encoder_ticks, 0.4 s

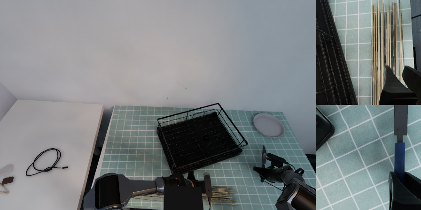R joints -39 94 -37 19 23 -36, 240 -480 37, 30 -11 -95, -38 -92 -2, 15. L joints -70 104 -68 -1 26 20, 134 -123 87, 12 -49 -86, -99 -2 -13, 22. Camera -50 53 925, 63 4 -77, 6 -100 0
1602,3116,1622,2269,2305,1640,15,1252,3232,1280,2038,2348,2278,22

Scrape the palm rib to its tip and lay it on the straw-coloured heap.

1608,3163,1644,2347,2231,1558,0,1246,3170,1251,2054,2421,2261,22
